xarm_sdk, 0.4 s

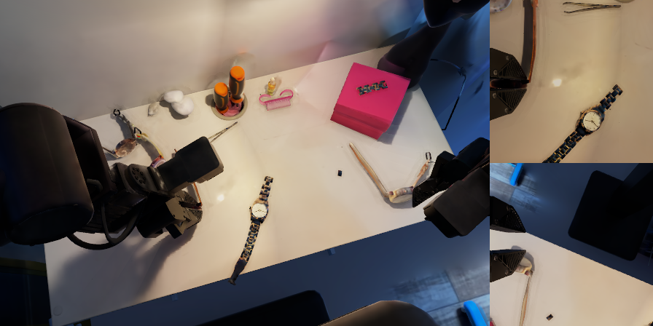R 224 -310 89, -4 10 -99, 93 38 0, 22. L 335 63 23, 7 -30 -95, -98 -21 -1, 10. Camera 163 13 698, 33 -9 -94, -27 -96 0
right.set_servo_cartesian([224.0, -309.5, 88.6, 179.8, -6.0, 112.1])
right.set_gripper_position(178)
left.set_servo_cartesian([335.2, 62.9, 22.8, -179.6, -17.9, -78.2])
left.set_gripper_position(87)

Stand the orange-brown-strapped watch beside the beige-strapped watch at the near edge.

right.set_servo_cartesian([224.2, -309.8, 88.9, 179.9, -6.0, 112.2])
right.set_gripper_position(183)
left.set_servo_cartesian([334.9, 63.7, 42.6, -179.6, -17.9, -78.2])
left.set_gripper_position(0)
